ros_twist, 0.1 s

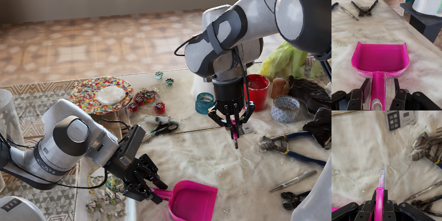R 465 -254 104, -27 -15 -95, -14 -97 19, 11. L 347 -23 35, -36 -70 -62, -90 43 4, 44. Camera -349 82 887, 76 -13 -63, -17 -99 0

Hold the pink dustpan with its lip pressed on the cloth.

right_twist: {linear: {x: -0.001, y: -0.005, z: 0.002}, angular: {x: 0.00, y: 0.00, z: 0.00}}
right_gripper: {position: 0.000}
left_twist: {linear: {x: -0.008, y: -0.012, z: -0.025}, angular: {x: 0.00, y: 0.00, z: 0.00}}
left_gripper: {position: 0.044}
